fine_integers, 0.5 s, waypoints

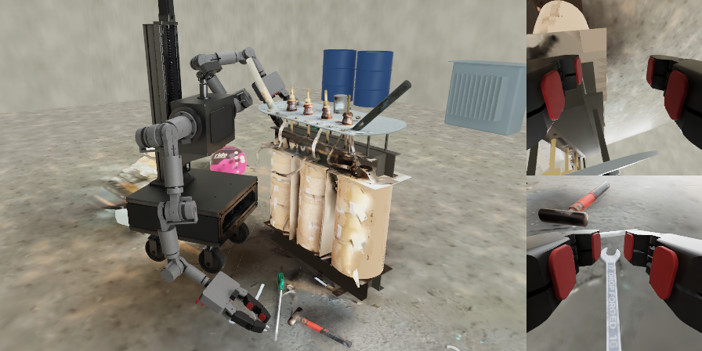R 478 -450 31, 89 -1 -46, -1 -100 -1, 46. L 298 464 706, 55 0 -84, 51 79 33, 106. Camera 945 -1737 1199, -32 88 -34, 94 34 0
47810,-45015,3103,26875,-237,16261,4632,29782,46423,70642,8384,24407,2464,10600

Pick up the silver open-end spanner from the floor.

47808,-45012,3102,26875,-237,16261,4351,29764,46420,70643,8385,24407,2463,10600
